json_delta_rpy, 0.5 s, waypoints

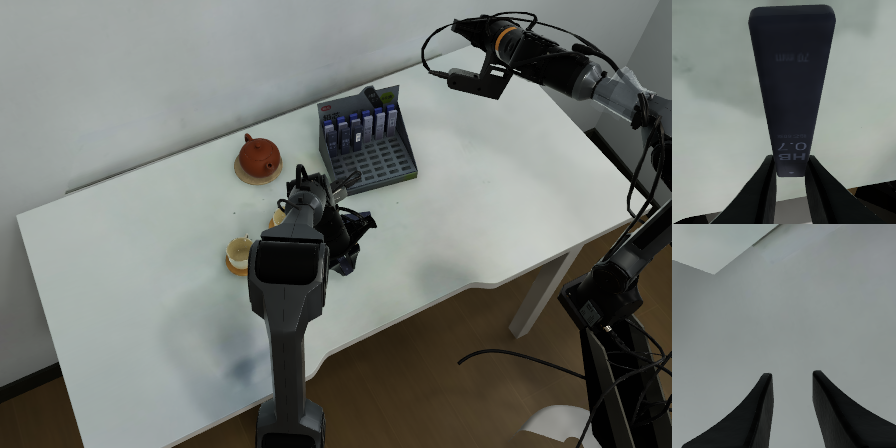R 445 -296 337, 82 -30 -49, 47 84 27, 26. L 267 77 59, -18 -20 -96, 6 -98 19, 17. Camera -250 365 1123, 48 -25 -84, -46 -89 0

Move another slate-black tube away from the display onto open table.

{"right": {"position": {"x": 0.0, "y": 0.2, "z": -0.2}, "grip": 0.25}, "left": {"position": {"x": -4.2, "y": 4.6, "z": -3.1}, "rotation": {"roll": -2.4, "pitch": 6.0, "yaw": 24.3}, "grip": 0.02}}
